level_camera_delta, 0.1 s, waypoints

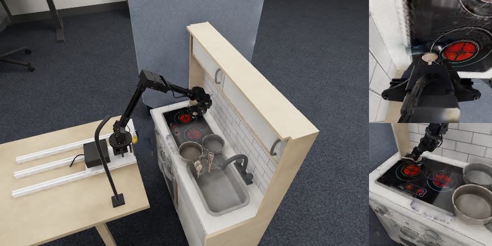R 52 827 920, -25 82 51, -89 0 -45, 41. Camera 864, 0 71 71, 100 0 0

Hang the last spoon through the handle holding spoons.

R499508500499500500501
